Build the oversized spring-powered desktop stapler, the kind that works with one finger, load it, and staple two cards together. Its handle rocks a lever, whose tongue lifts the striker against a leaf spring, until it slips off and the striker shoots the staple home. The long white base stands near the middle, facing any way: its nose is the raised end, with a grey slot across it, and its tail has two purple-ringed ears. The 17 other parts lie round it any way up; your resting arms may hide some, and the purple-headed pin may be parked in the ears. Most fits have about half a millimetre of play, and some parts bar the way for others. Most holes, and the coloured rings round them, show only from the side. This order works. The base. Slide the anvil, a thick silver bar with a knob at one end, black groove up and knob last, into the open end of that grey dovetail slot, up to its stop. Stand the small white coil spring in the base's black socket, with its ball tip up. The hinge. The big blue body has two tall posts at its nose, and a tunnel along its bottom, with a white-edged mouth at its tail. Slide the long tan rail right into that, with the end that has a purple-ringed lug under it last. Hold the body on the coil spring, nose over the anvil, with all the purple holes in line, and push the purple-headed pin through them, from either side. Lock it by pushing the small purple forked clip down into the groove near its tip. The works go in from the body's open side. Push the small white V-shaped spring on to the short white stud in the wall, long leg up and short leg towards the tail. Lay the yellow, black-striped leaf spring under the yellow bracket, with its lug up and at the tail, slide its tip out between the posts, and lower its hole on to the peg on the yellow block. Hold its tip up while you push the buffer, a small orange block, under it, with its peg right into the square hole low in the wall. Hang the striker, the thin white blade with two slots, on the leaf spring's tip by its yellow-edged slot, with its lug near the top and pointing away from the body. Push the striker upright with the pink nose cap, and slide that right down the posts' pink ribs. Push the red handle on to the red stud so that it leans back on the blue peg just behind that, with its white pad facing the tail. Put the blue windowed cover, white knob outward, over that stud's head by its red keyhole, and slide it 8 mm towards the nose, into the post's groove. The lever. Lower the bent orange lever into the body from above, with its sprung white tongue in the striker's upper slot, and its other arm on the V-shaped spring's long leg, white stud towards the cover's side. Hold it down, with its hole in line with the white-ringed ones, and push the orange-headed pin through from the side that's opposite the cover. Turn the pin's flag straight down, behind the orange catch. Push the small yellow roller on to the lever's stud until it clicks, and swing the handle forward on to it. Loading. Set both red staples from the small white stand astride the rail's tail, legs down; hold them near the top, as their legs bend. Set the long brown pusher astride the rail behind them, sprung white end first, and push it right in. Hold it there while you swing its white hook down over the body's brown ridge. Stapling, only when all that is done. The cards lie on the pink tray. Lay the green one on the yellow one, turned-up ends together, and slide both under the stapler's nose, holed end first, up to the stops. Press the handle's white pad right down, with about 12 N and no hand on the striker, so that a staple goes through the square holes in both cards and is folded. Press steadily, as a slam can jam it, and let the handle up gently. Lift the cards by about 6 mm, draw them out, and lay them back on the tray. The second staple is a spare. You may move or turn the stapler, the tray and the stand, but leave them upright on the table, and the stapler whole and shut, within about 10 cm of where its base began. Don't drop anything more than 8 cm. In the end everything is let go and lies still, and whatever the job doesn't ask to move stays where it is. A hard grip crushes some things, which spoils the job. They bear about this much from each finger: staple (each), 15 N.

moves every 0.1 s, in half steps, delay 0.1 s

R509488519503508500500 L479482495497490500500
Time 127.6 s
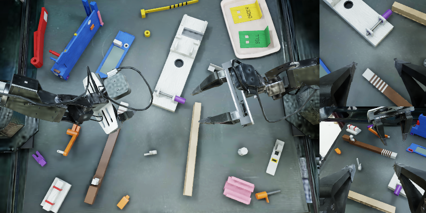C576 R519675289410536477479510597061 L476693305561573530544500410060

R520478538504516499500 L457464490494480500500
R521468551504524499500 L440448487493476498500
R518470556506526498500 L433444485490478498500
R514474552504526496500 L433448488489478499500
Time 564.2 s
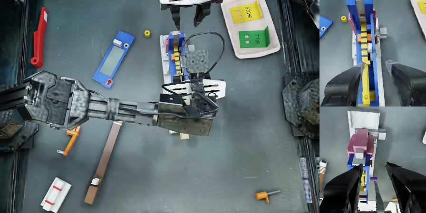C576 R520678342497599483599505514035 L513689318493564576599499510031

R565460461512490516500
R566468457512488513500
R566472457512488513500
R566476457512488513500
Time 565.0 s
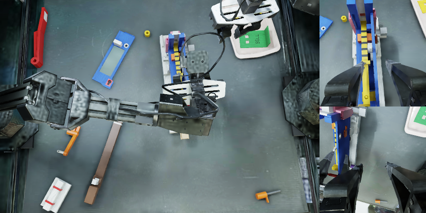C576 R544669328484598495595517528035 L513688318492565576599499511031

R565490458509488510500 L503474468
R563492457508488512500 L501474465498500504500
R565494456511488512500 L493474466495500510500
R563494457511488512500 L492474470492498512500
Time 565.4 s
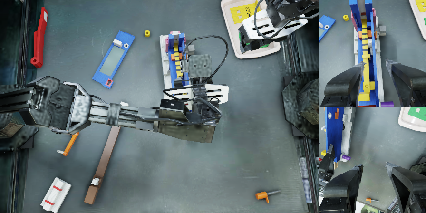C576 R556667320476597499591523535035 L513683312491565575599502510031

R563498457511486512500 L478480487488496516500
R565502456509486510500 L462486502485496522500
R565506458509486510500 L455492510483496523500
R550516463509486510500 L442492528480494523500
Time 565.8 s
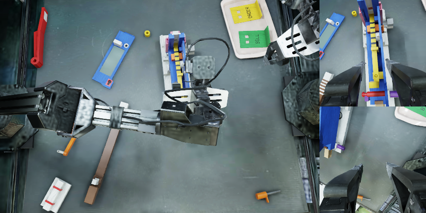C576 R568667312467594504586528543035 L509682309482570570598516510031

R539526471511486512500 L427488541476492524500
R522526480509488508500 L435484539478492517500
R508516491504494502500 L434484540478494514500
R500510497 L428492540476494516500
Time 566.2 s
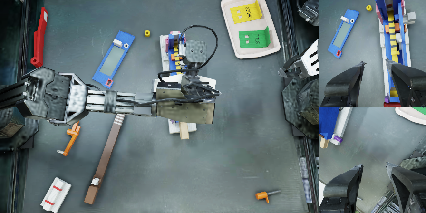C576 R574669308460591506580531551035 L498681315469575559595531510031

R496506501 L427494538477496513500
R496506501 L424496544475494511500
R494506502 L422498545474494510500
R496506501 L419500548474494510500
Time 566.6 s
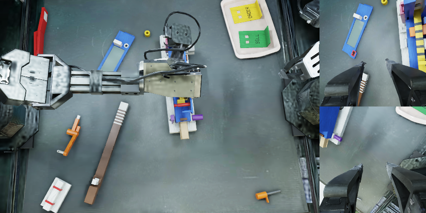C576 R574670308460591506580531551035 L486682321462580547591541506031

R496506501 L441498533483496507500
R496502501 L443498532483496505500
L436502533480496505500
L424504541474496504500
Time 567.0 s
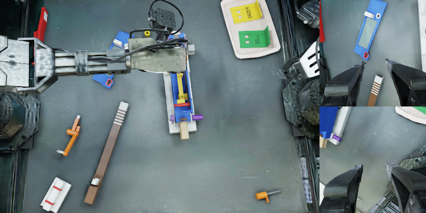C576 R574670308462592506581530551035 L477683327457583536589546501031

L438502536481494503500
L438502536483494502500
L434506534480494502500
L424508538474494501500
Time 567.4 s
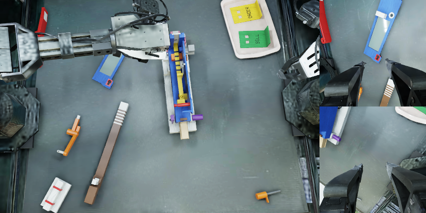C576 R574670308462592506581530551035 L467684333455586525588548496031

L439506533482494500500
L439506533483492499500
L434510532480494499500
L426512537476494497500
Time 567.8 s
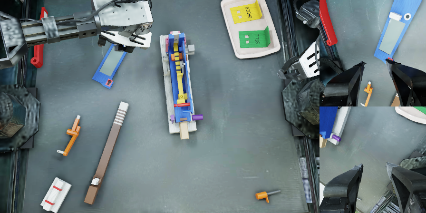C576 R574670308462592506581530551035 L457685339454588513588547492031

L440508532482494498500
L440508532483492496500
L436512530480494496500
L424514535478494493500
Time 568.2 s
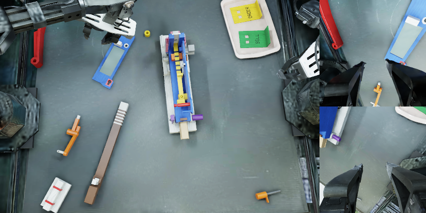C576 R574670308462592506581530551035 L447687346455589502589545487031

L439510530483492496500
L440510529483492493500
L435514529481494493500
L424516535479492489500
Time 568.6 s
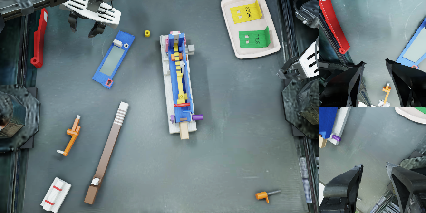C576 R574670308462592506581530551035 L437690352459591490590539484031

L439512528485492492500
L440512526485492492500
L440516526482494489500
L430518533480492486500
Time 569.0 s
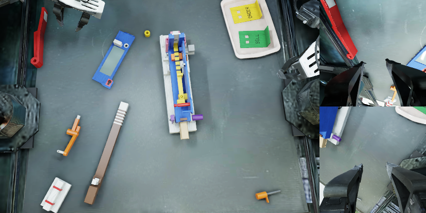C576 R574670308462592506581530551035 L427692358464591480593532482031

L440516526485490489500
L441520523484490488500
L438526523481492485500
L429532528478490485500
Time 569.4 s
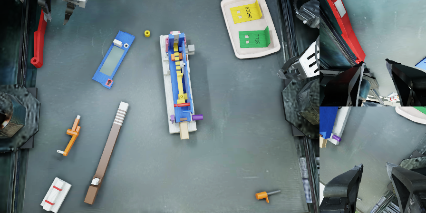C576 R574670308462592506581530551035 L417694364474592472596522482031

L441528523482488489500
L451526517485490486500
L461524516488492484500
L462524518488492484500
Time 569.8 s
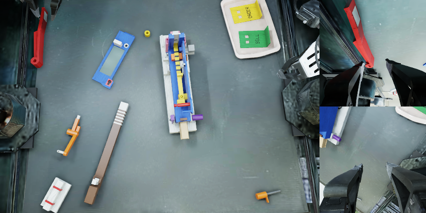C576 R574670308462592506581530551035 L407698368483591462598512484031

L463520519490492485500
L471518515492492488500
L480514510493494493500
L486516505493494493500
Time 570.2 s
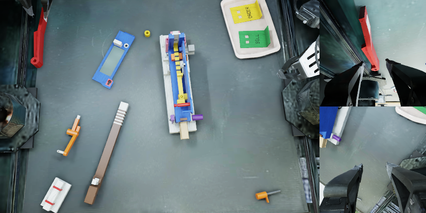C576 R574670308462592506581530551035 L401701371490590458599505487031

L489516502494494490500
L489516502494494487500
L487516501494492487500
L487518501494492490500
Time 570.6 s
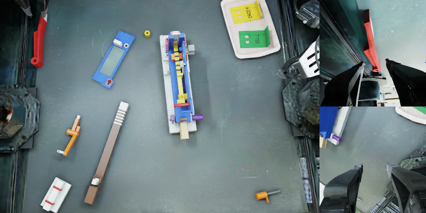C576 R574670308462592506581530551035 L399703372496590456599498488031

L490518501495494491500
L489516499495492494500
L486512499495492497500
L483510499496492498500
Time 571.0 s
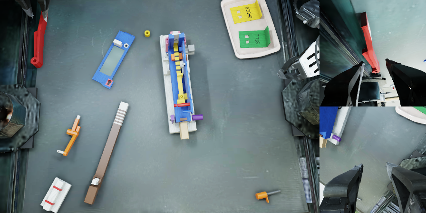C576 R574670308462592506581530551035 L400704372498589455599495487031

L482510500496492498500
L482508500496490498500
L483508499496492498500
L482506500497492500500
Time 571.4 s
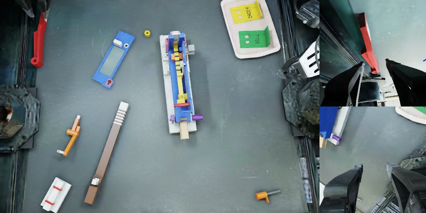C576 R574670308462592506581530551035 L401704371499589454599494487031

L480504502499492501500
L480504502500492500500
L481502503500494500500
L482502500499494501500
L482502500499494501500
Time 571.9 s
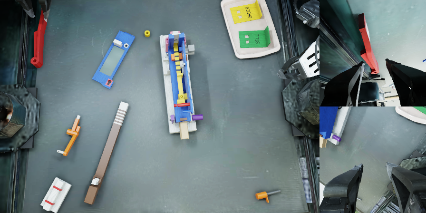C576 R574670308462592506581530551035 L401705372499589455599494487031

L484502501499494501500
L484502501500494500500
L486502502500494500500
L484500501500494500500
L486500502500494500500
L486500502500494500500
L484500503500494500500
L486500502500494500500
L483500502
L486500502500494500500
L483500502
L475516496498490504500
L469530490498486510500
L468528491498486510500
L500500500500500500500
L500500500500500500500
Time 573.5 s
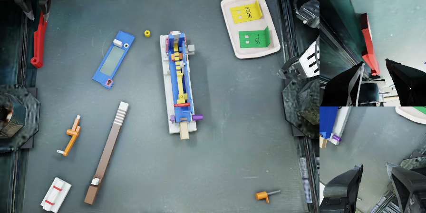C576 R574670308462592506581530551035 L399707370498588453599497490031

L511492503
L515490505
L517490507
L519492507
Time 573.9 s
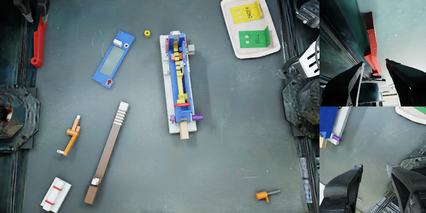C576 R574670308462592506581530551035 L399707369498588452599497490031

L519492507
L521492508
L522492507504504499500
L525490507504504499500
L524490506504504499500
L528482510504506499500
L532478503514504498500
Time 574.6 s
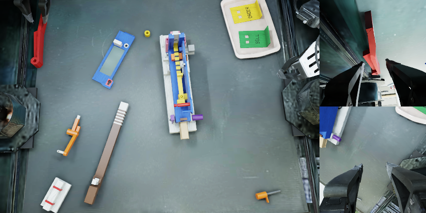C576 R574670308462592506581530551035 L399707369498587452600497491031

L537478496524506497500
L536476498523506496500
L537470494527508494500
L539468492536510495500
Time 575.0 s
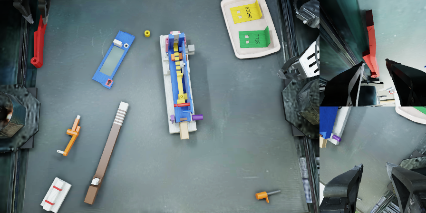C576 R574670308462592506581530551035 L399707368500591458600498494031

L534466499547510496500
L553472493548520497500
L571476493548528497500
L574478493548530497500
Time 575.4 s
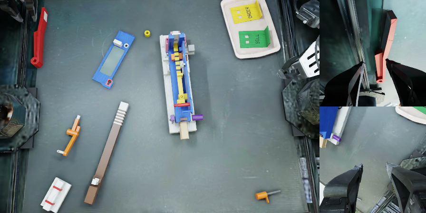C576 R574670308462592506581530551035 L392705369504598482600497504031

L574478493545530500500
L577480493543530500500
L581482492528530499500
L583484493517532498500
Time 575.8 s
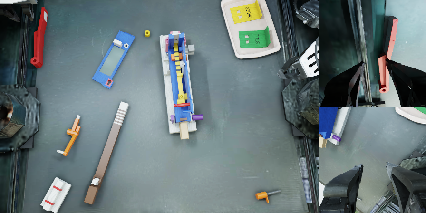C576 R574670308462592506581530551035 L390703369502600502600498504031

L584486492507532499500
L584486492507532499500
L583486491507532499500
L583486493507532499500
